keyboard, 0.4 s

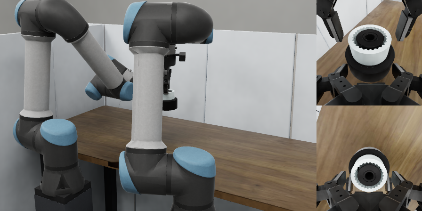R 35 396 1620, 0 100 -1, -8 -1 -100, 85. L 5 450 1622, 80 59 -7, -8 0 -100, 82. Camera 598, 0 27 96, 100 0 0

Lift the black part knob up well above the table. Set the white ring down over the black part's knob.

R> d30 r36 s33 L> f61 x40
